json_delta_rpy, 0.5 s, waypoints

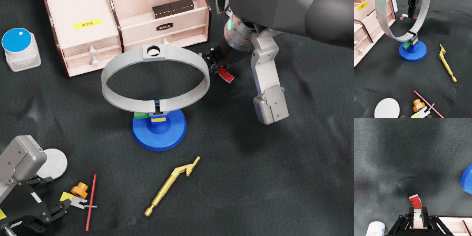R 582 -93 52, 25 13 -96, -26 96 6, 14. L 397 216 56, 41 -57 -71, -86 -51 -9, 39. Camera 95 78 860, 44 -8 -89, -19 -98 0

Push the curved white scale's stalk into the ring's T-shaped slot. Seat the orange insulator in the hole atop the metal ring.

{"right": {"position": {"x": 1.0, "y": -1.9, "z": 0.0}, "rotation": {"roll": -0.5, "pitch": -0.2, "yaw": 0.2}, "grip": 0.00}, "left": {"position": {"x": -24.6, "y": -5.4, "z": 2.0}, "rotation": {"roll": -7.9, "pitch": 1.3, "yaw": 22.3}, "grip": 0.53}}
